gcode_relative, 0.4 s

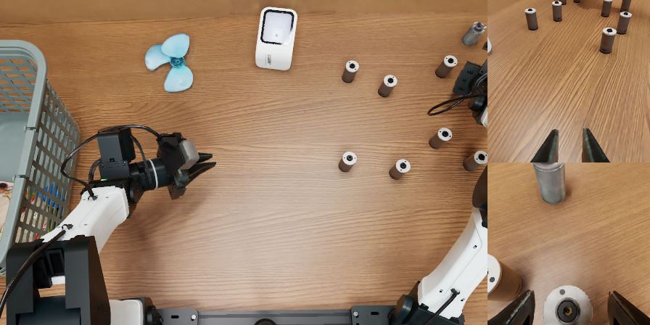R 527 -483 58, 68 -30 -67, -40 -92 0, 47. L 312 123 126, 33 -87 -36, -93 -36 2, 13. Camera 33 29 902, 33 3 -94, -1 -100 -4

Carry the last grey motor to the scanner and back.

T1 G91 G1 X0.1 Y-0.2 Z-6.4 A-0.1 B-0.1 C0.0 S47.7
T2 G91 G1 X0.0 Y0.0 Z0.0 A0.0 B0.0 C0.0 S13.0
